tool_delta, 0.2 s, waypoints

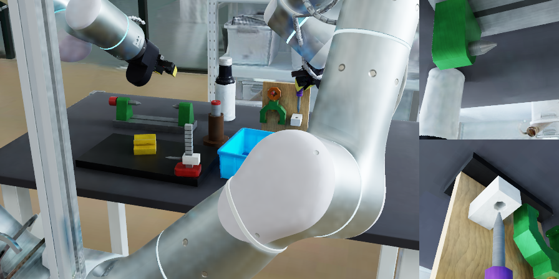R 243 390 1303, -28 70 65, -92 -1 -39, 16. L -123 376 1400, 43 58 70, -85 0 53, 41. Camera 560, 0 39 92, 100 1 0

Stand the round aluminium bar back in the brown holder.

R499501504500499499484 L500500500500500500501
